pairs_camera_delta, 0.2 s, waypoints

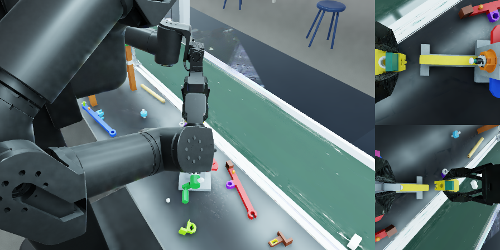R 24 69 813, 4 8 100, 100 2 -4, 12. L 26 -10 982, -1 86 52, -100 -2 3, 30. Camera 717, 0 -75 -66

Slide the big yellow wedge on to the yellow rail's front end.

R: position x=+0 y=-5 z=-1 rotation rx=+0.1 ry=+0.0 rz=+0.0 grip=-12 | L: rotation rx=+0.0 ry=-0.1 rz=+0.0 grip=-30
